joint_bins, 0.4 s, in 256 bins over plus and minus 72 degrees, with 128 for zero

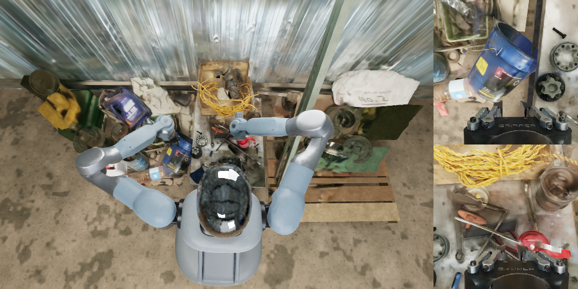R joints 47 66 -103 102 163 -2 50, 497 -89 182, 31 -2 -95, -5 -100 0, 21. L joints -23 -28 70 -103 -155 40 -67, 411 282 162, -1 0 -100, 7 -100 0, 30. Camera -26 18 1388, 35 1 -94, 3 -100 0

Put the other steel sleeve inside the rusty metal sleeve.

102 146 149 123 128 157 151 52 128 128 128 128 128 128 128 73
